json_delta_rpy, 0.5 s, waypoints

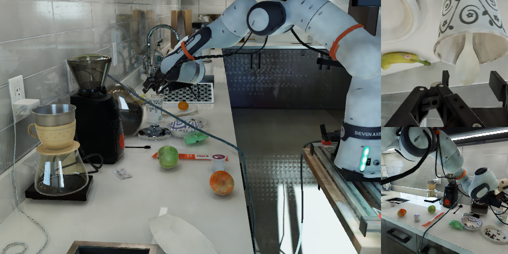R 738 -524 143, 62 -44 -65, 58 82 0, 57. Camera 437 1143 490, 7 -95 -30, -100 -7 0

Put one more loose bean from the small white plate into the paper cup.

{"arm": {"position": {"x": -24.7, "y": 20.8, "z": 37.6}, "rotation": {"roll": -1.4, "pitch": 2.6, "yaw": 2.8}, "grip": 0.64}}
